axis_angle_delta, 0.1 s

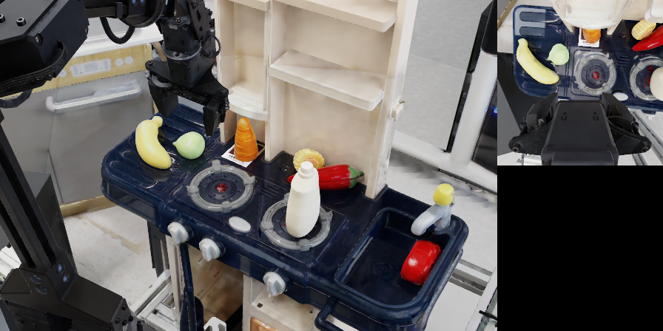R 263 96 129, 19 10 -98, 13 -99 -8, 51. Camera -167 -299 550, 61 45 -65, 59 -81 0

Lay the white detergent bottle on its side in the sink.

position: 0.1 -5.6 0.9; rotation: -0.07 -1.00 0.02 5.5
